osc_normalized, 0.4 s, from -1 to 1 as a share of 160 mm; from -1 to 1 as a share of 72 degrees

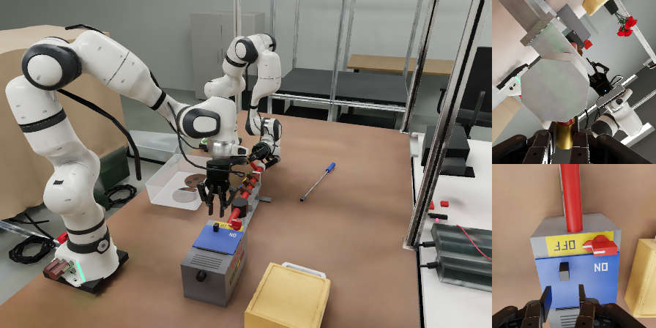R 349 -338 217, 4 -27 -96, 100 1 4, 38. L 291 120 173, -5 -99 13, 76 5 64, 21. Camera 767 -1175 890, -31 83 -47, 94 35 0

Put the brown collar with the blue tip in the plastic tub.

[0.022, 0.081, -0.013, -0.007, -0.073, -0.080, 0.15, 0.000, 0.000, 0.000, 0.000, 0.000, 0.000, 0.99]
